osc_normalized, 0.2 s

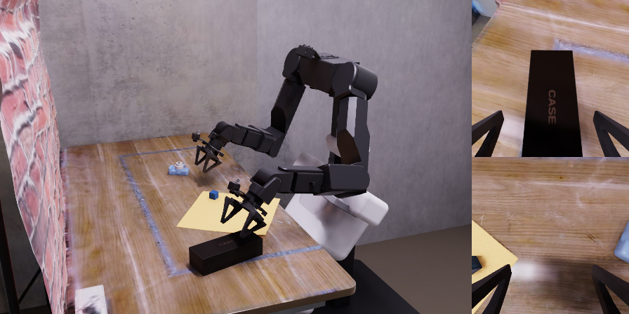R 485 -94 81, 60 4 -80, 5 -100 -1, 89. L 557 466 105, 70 16 -70, 23 -97 1, 98. Camera 1004 1678 791, -33 -88 -34, -94 35 0

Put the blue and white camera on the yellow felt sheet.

[0.029, -0.160, 0.012, 0.000, -0.003, -0.179, -0.79, -0.047, -0.016, 0.027, 0.000, 0.000, 0.000, -0.99]
